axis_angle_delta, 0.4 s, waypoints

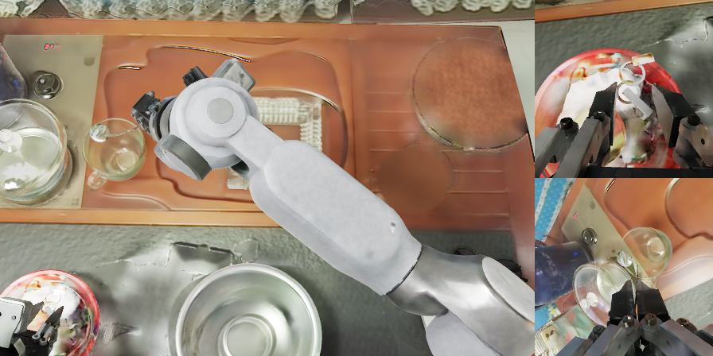R 507 267 254, 31 50 -81, -33 -74 -58, 5. L 240 365 113, 64 -1 -77, -1 -100 0, 31. Camera 120 3 1125, 36 7 -93, 20 -98 0

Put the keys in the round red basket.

right position: -0.2 0.0 -6.3; rotation: -0.61 0.50 0.62 0.1; gripper: 0.0
left position: 0.1 0.1 -3.8; rotation: 0.70 0.49 0.53 0.2; gripper: 0.0
